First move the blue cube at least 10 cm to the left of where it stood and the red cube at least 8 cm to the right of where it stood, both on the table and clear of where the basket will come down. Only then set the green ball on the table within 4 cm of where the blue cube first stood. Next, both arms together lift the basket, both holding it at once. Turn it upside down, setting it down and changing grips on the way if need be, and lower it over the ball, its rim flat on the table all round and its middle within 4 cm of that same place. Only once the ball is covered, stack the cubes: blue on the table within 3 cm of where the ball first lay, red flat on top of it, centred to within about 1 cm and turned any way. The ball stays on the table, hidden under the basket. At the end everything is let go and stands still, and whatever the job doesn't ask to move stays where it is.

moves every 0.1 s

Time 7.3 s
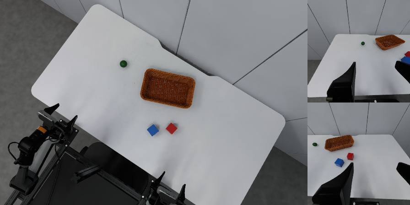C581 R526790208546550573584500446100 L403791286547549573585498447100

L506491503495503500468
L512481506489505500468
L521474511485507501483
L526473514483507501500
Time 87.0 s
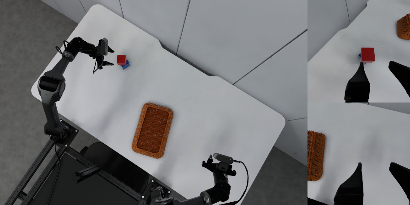C581 R582812229517586549596497471066 L447825362566575500499500400066

L489494492500503501500
L493498494
L494499495
L494498495
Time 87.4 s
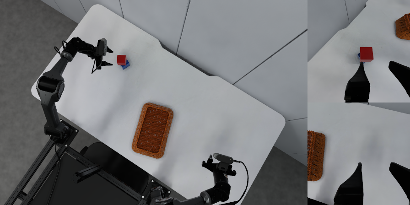C581 R582812229517586549596497471066 L446825361566575499499500400066

L494498495
L495499496
L497499498
L498500499
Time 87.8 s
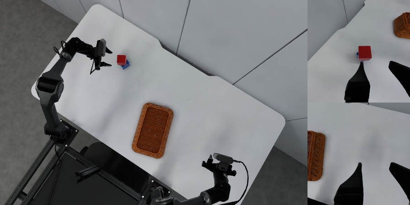C581 R582812229517586549596497471066 L445824360566575498497500400066

hold
hold
hold
hold
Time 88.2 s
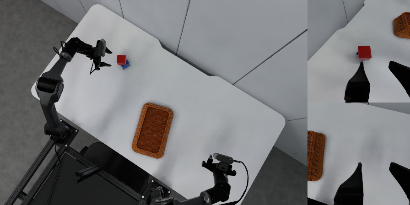C581 R582812229517586549596497471066 L445824360566575498497500400066

hold
hold
hold
hold
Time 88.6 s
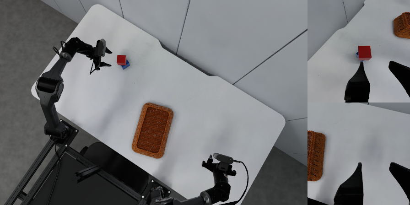C581 R582812229517586549596497471066 L445824360566575498497500400066

hold
hold
hold
hold
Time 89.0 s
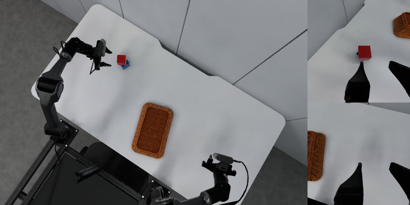C581 R582812229517586549596497471066 L445824360566575498497500400066

done
